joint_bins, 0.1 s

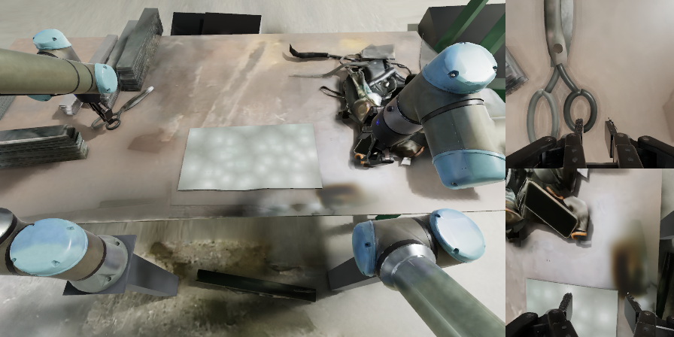R joints 95 -139 137 -104 -92 -84, 226 -294 231, 26 -1 -97, -97 1 -26, 60. L joints 86 -75 116 -132 -90 -147, 511 540 55, 0 0 -100, -59 -81 0, 26. Camera -139 6 745, 52 -1 -86, -3 -100 0

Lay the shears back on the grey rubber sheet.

128 128 128 128 128 128 174 128 128 128 128 128 128 76
